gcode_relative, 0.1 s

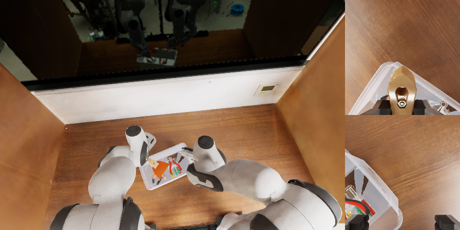R 347 -106 167, 1 1 -100, -42 -91 -1, 65. L 398 197 175, -12 -2 -99, 78 -63 -8, 20. Camera 65 49 1203, 50 -3 -87, -10 -99 -2

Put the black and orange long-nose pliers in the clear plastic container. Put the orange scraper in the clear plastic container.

T1 G91 G1 X0.3 Y-4.6 Z0.4 A0.0 B0.0 C0.0 S65.3
T2 G91 G1 X-0.6 Y-8.5 Z-1.8 A0.0 B-0.4 C4.3 S0.0
